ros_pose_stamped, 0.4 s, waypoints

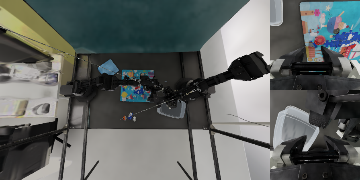R -83 -237 104, 2 -1 -100, 96 28 1, 51. L 4 -137 31, 0 -3 -100, 4 100 -3, 47. Camera -156 -10 807, 20 2 -98, 0 -100 -2
right_pose: {position: {x: -0.0832, y: -0.2366, z: 0.1043}, orientation: {x: 0.601, y: 0.799, z: 0.000, w: 0.010}}
right_gripper: {position: 0.0513}
left_pose: {position: {x: 0.0045, y: -0.1366, z: 0.0308}, orientation: {x: 0.020, y: 1.000, z: -0.013, w: 0.001}}
left_gripper: {position: 0.0470}

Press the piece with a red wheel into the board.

right_pose: {position: {x: -0.0831, y: -0.2367, z: 0.1041}, orientation: {x: 0.601, y: 0.799, z: 0.000, w: 0.010}}
right_gripper: {position: 0.0521}
left_pose: {position: {x: 0.0241, y: -0.1390, z: 0.0325}, orientation: {x: 0.017, y: 1.000, z: -0.015, w: 0.001}}
left_gripper: {position: 0.0141}
